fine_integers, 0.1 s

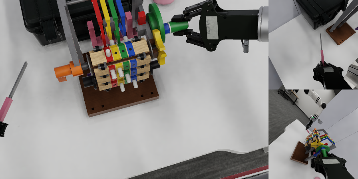R 403 -101 248, 44 82 -37, 64 0 76, 20. L 358 289 108, 15 -10 -98, -55 -84 0, 10. Camera 110 69 822, 32 -9 -94, -27 -96 0
40349,-10059,24841,-13317,-21749,-17281,2028,35759,28932,10767,29484,-8817,2614,977

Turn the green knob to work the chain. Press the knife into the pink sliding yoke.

40357,-10067,24882,-13311,-21755,-17280,720,36470,28519,12177,29128,-9965,2557,0
